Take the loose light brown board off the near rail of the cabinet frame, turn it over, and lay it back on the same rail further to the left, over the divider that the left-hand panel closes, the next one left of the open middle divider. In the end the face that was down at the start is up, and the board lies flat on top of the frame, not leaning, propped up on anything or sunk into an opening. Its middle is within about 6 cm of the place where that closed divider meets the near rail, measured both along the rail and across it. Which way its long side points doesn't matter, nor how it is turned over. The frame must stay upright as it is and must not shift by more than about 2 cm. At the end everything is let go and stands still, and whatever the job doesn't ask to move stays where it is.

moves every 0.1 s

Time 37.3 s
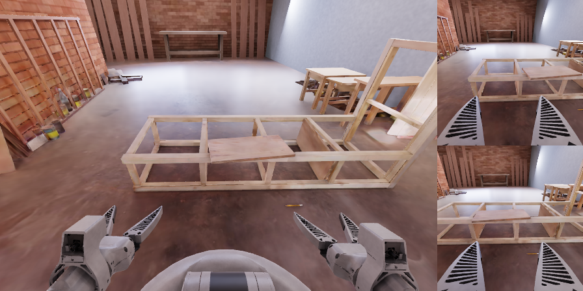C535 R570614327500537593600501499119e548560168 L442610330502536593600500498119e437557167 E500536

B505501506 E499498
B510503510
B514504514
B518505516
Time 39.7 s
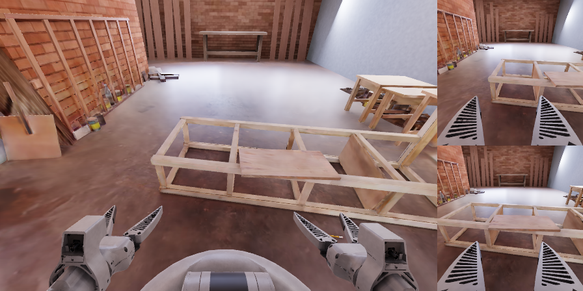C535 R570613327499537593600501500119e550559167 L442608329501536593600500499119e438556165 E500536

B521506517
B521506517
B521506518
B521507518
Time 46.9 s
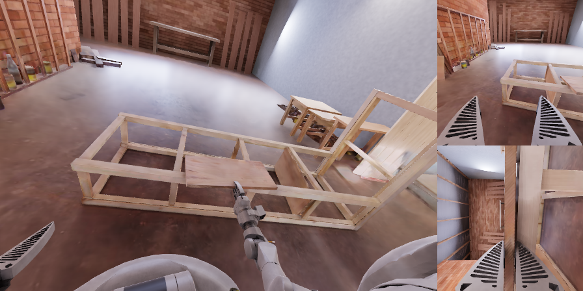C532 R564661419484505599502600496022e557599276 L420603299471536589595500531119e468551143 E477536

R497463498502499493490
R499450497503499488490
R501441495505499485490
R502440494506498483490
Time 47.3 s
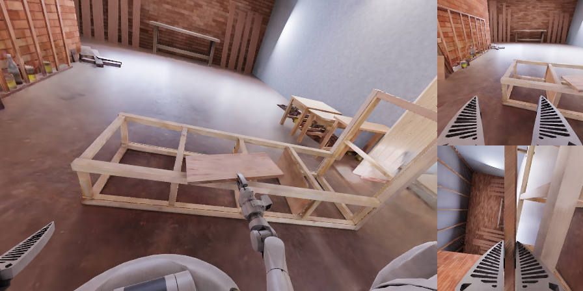C533 R565644418483506598519598498021e555602262 L420603299471536589595500531119e468551143 E477536

R505444494507498482490
R506449493507498482490
R506455493507497483490
R505458493507497483490
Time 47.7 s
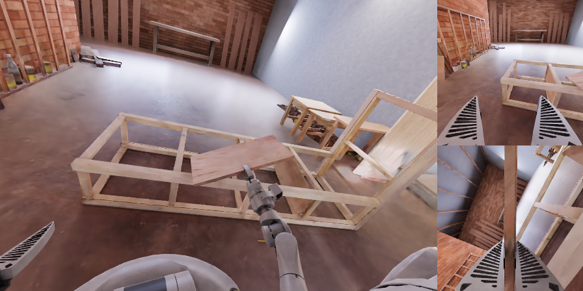C533 R567627415480503598543590506021e559603253 L420603299471536589595500531119e468551143 E477536

R503464494507497484490
R501468495506497486490
R500478497504498492490
R498486500503499498490
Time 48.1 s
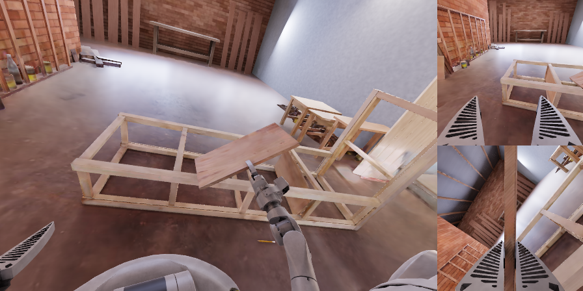C533 R569619413478502598556582511021e564603250 L420603299471536589595500531119e468551143 E477536

R498492501
R498492501
R498491501
R498491501
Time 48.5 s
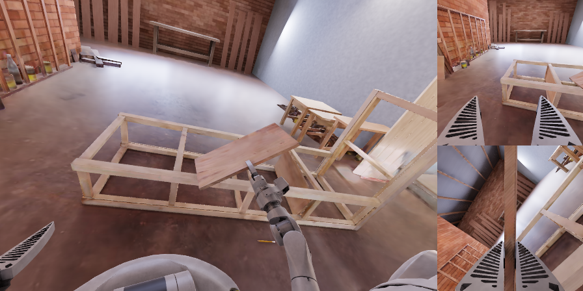C533 R569619413478502597556582511021e564603250 L420603299471536589595500531119e468551143 E477536

R498492501
R499494501
R499496500
R500497500
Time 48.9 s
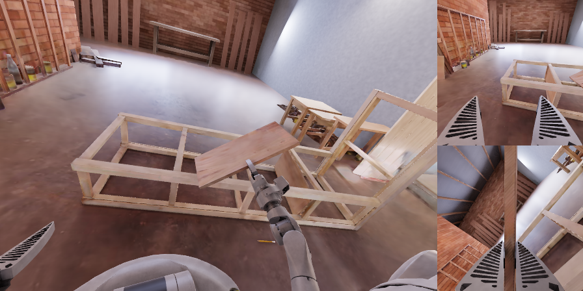C533 R568618413478501597556582512021e564603250 L420603299471536589595500531119e468551143 E477536

hold
hold
hold
R500492498501500495490
R500484497503499491490
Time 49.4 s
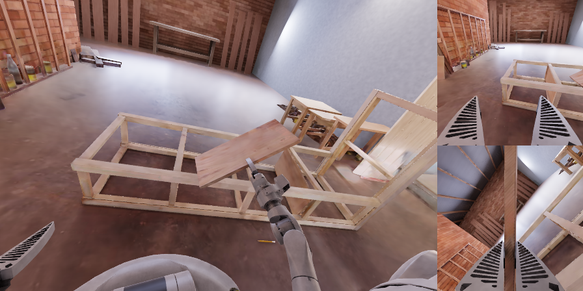C533 R568615413477500597559580514021e565602249 L420603299471536589595500531119e468551143 E477536

R498481496504497486490
R496480495504497482490
R487483495505496481490
R483489496506496481490
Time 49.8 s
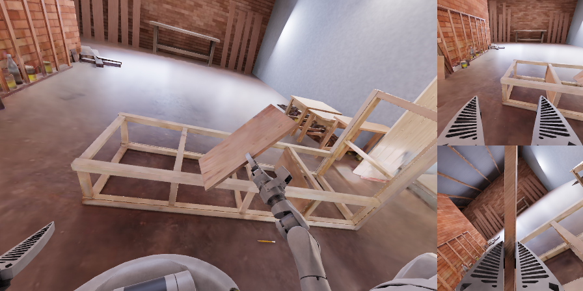C533 R564607412472499596575562523021e570602246 L420603299471536589595500531119e468551143 E477536

R476493494505496482490
R471490493506497482490
R483495496503498489490
R484498495503498490490
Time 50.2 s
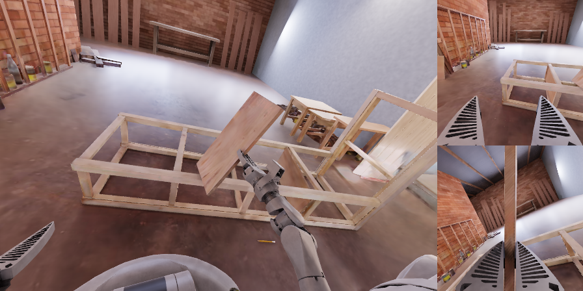C533 R553602410466498594585543531021e573601244 L420603299471536589595500531119e468551143 E477536

R477497492504498485490
R482499494502499488490
R482502493502498488490
R476503490504498485490
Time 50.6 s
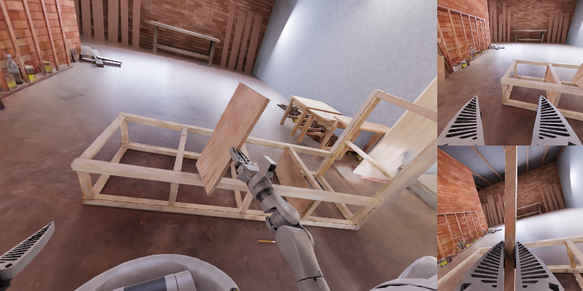C533 R543598407462498592589525538021e575601242 L420603299471536589595500531119e468551143 E477536

R483505492503499489490
R484508491503498488490
R477508488505497484490
R485509492503499489490
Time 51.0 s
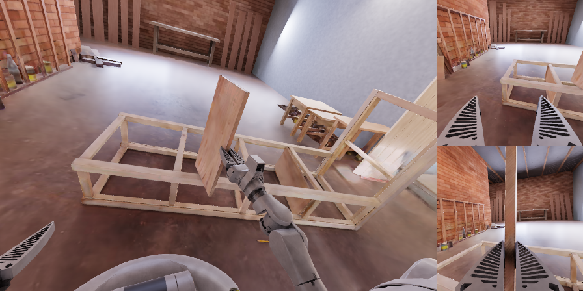C533 R532597403456498590590506544021e578600240 L420603299471536589595500531119e468551143 E477536

R489511493503499489490
R483511489506498484490
R481512486507498482490
R485513487507498482490
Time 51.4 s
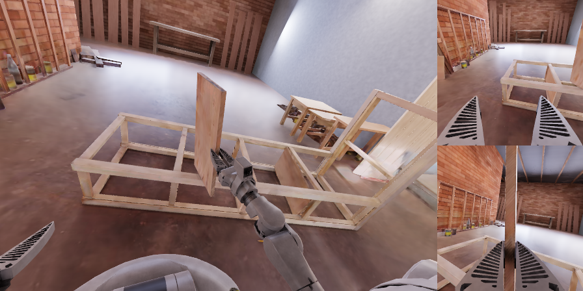C533 R521598397450498587586483549021e581599238 L420603299471536589595500531119e468551143 E477536

R487514488508498482490
R488514487509499483490
R487515485510499483490
R485517483510498483490
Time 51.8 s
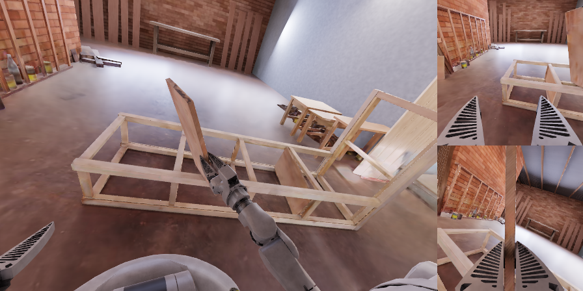C533 R512602389445499583575457550021e585597236 L420603299471536589595500531119e468551143 E477536

R484519483510498485490
R485520483510499486490
R493514489507500490490
R497514495507500490490
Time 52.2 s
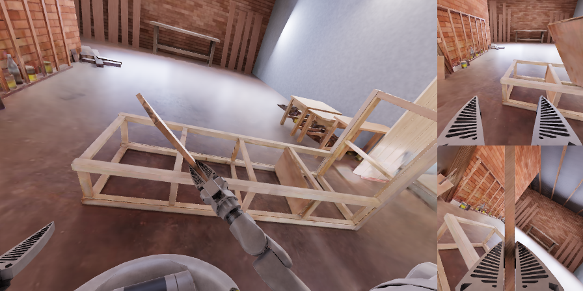C533 R504609382441500581563438547021e587596236 L420603299471536589595500531119e468551143 E477536

R496518497510499486490
R496519505512498484490
R500515516513499485490
R501514525513499485490
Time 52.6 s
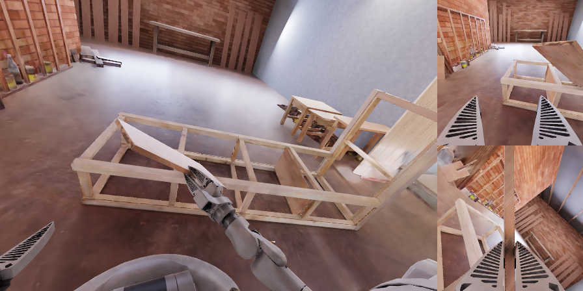C533 R500618383436502577545420539021e589596241 L420603299471536589595500531119e468551143 E477536

R501516529513499485490
R502515531513499486490
R502515531512499488490
R503510526510500492490
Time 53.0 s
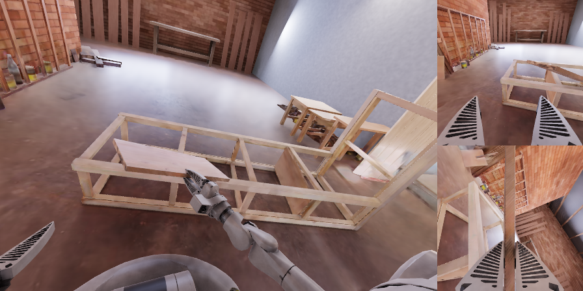C533 R498628390434506575527409531021e588598252 L420603299471536589595500531119e468551143 E477536

R504510525510501492490
R503516524511500491490
R503517524510500491490
R504517522510500492490
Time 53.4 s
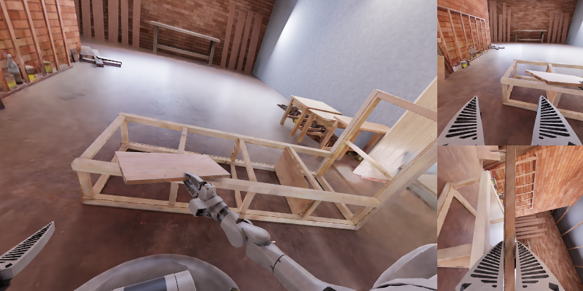C533 R498640398433508574511403520021e584599262 L420603299471536589595500531119e468551143 E477536

R504519519511501493490
R502522517511501493490
R503509515508501496490
R504505513507501497490
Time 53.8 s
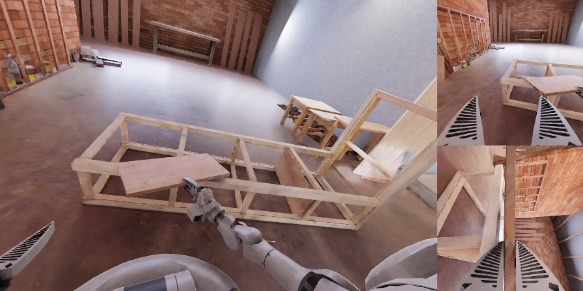C533 R498650401433508574501401512021e578599269 L420603299471536589595500531119e468551143 E477536

R503508509508501496490
R501509507507501497490
R503508507504501498490
R503509505
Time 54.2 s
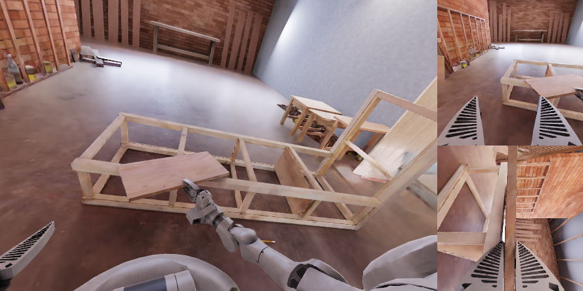C533 R498656402433506574497400506021e573599274 L420603299471536589595500531119e468551143 E477536

R502509503
R502507503
R501504503
R501503502
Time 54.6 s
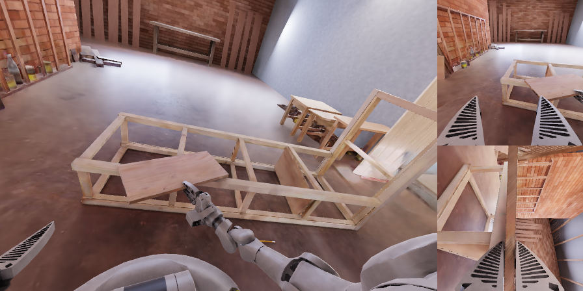C533 R498659403433507574497400506021e570599277 L420603299471536589595500531119e468551143 E477536

R501502502
R502502502
R502501502
R502501502
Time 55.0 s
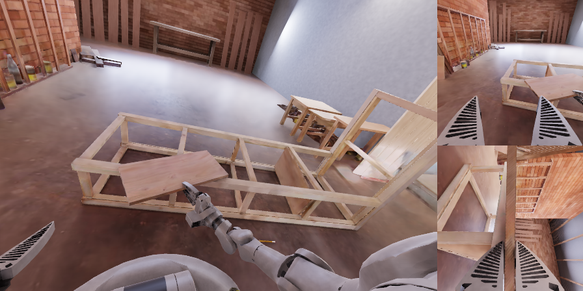C533 R498661403433506574497400505021e567599279 L420603299471536589595500531119e468551143 E477536

R502502501
R502502501501501500539
R502501501501501500539
R502499501501501500532
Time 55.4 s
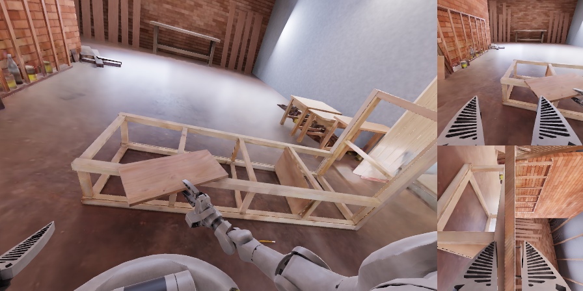C533 R498662403433506574497400506053e566598279 L420603299471536589595500531119e468551143 E477536

R502499501502500500507
R503500500
R502499500
hold
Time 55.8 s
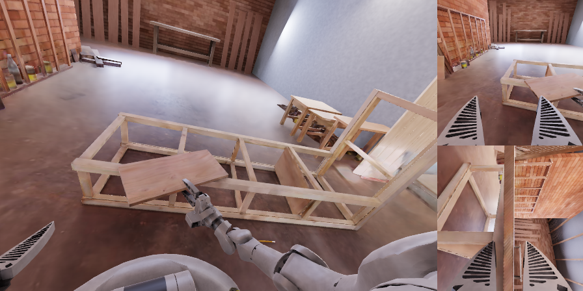C533 R498661403433505574497400504058e565598280 L420603299471536589595500531119e468551143 E477536

hold
hold
hold
hold
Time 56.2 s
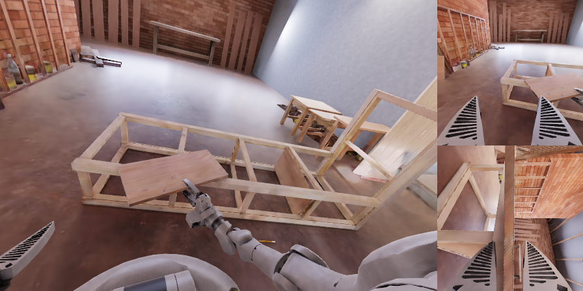C533 R498661403433505574497400504058e566598279 L420603299471536589595500531119e468551143 E477536

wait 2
R509498490
R518497479
R528496475
R529494473
